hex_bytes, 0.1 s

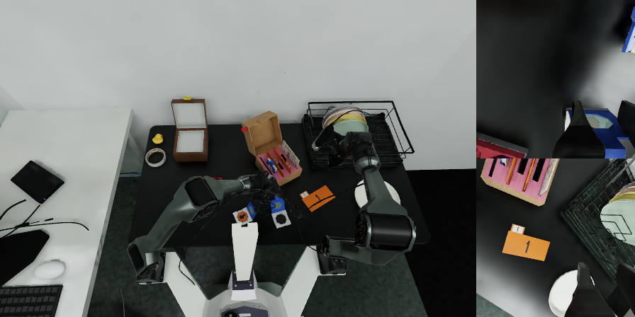R 330 797 490, 6 92 39, 62 -34 71, 29. L 64 1020 387, -3 100 0, 41 1 -91, 39. Camera 1078, -1 86 51, 100 1 0

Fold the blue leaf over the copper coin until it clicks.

800800800800800800B3378B8077FB8008008009E2
